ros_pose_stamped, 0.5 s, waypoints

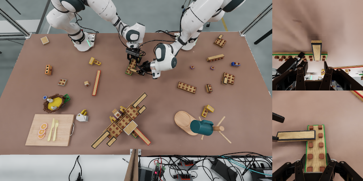R 220 -18 13, 45 -20 -87, -41 -91 0, 64. L 314 35 80, -28 -65 -70, 92 -40 0, 51. Camera 827 28 939, -34 -2 -94, 0 100 -2
right_pose: {position: {x: 0.2202, y: -0.0177, z: 0.0126}, orientation: {x: 0.945, y: -0.201, z: 0.251, w: 0.053}}
right_gripper: {position: 0.0639}
left_pose: {position: {x: 0.3145, y: 0.0352, z: 0.0797}, orientation: {x: 0.771, y: 0.507, z: -0.322, w: 0.211}}
left_gripper: {position: 0.0515}

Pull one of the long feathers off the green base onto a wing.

right_pose: {position: {x: 0.2209, y: -0.0183, z: 0.0141}, orientation: {x: 0.946, y: -0.198, z: 0.252, w: 0.055}}
right_gripper: {position: 0.0232}
left_pose: {position: {x: 0.3129, y: 0.0292, z: 0.0730}, orientation: {x: 0.773, y: 0.506, z: -0.319, w: 0.209}}
